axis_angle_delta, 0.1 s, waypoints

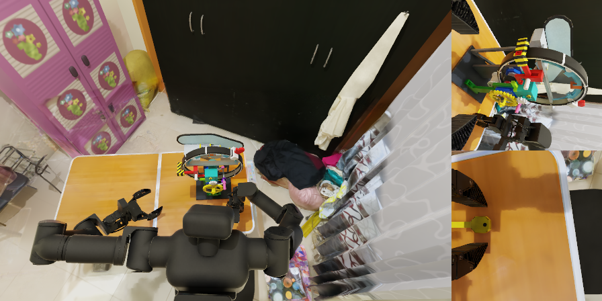R 347 -116 14, 0 1 -100, 6 100 1, 54. L 301 283 325, 62 -73 -28, -76 -65 0, 105. Camera -142 -42 1521, 52 -1 -85, 2 -100 2

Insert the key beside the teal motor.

right position: 0.0 0.0 0.0; rotation: -0.55 -0.11 0.83 0.3; gripper: 1.4
left position: 0.0 0.0 0.0; rotation: 0.82 0.55 -0.12 0.7; gripper: 10.5
